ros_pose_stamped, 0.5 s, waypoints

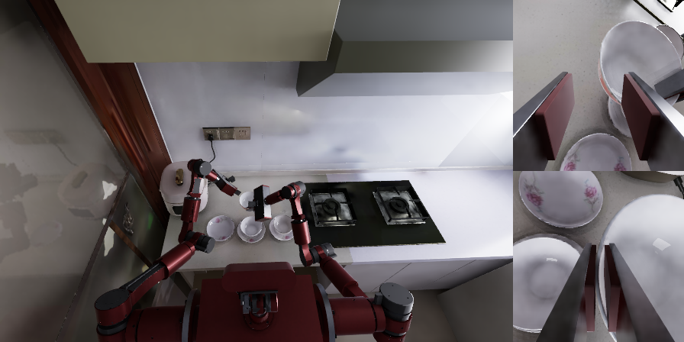R 527 13 161, 23 57 -79, 96 0 28, 5. L 611 79 206, 9 -60 -80, -83 -48 27, 34. Camera -119 19 1201, 66 -4 -75, -5 -100 1
right_pose: {position: {x: 0.5267, y: 0.0133, z: 0.1610}, orientation: {x: -0.638, y: -0.699, z: -0.303, w: 0.114}}
right_gripper: {position: 0.0053}
left_pose: {position: {x: 0.6113, y: 0.0787, z: 0.2059}, orientation: {x: 0.841, y: -0.437, z: 0.186, w: 0.260}}
left_gripper: {position: 0.0336}

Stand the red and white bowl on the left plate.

right_pose: {position: {x: 0.5267, y: 0.0133, z: 0.1610}, orientation: {x: -0.637, y: -0.699, z: -0.304, w: 0.114}}
right_gripper: {position: 0.0000}
left_pose: {position: {x: 0.6170, y: 0.0402, z: 0.1612}, orientation: {x: 0.841, y: -0.438, z: 0.185, w: 0.259}}
left_gripper: {position: 0.0340}
